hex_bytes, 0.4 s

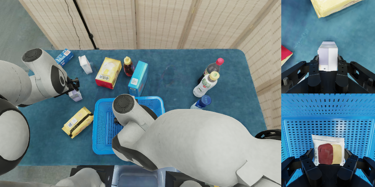R -55 786 139, 0 100 -2, 100 0 4, 73. L -376 766 315, 0 100 0, -90 0 -43, 38. Camera 843, 0 93 36, 100 0 0

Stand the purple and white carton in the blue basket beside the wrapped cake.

7F87D29797FF81E7FD242800800800800800800FFE
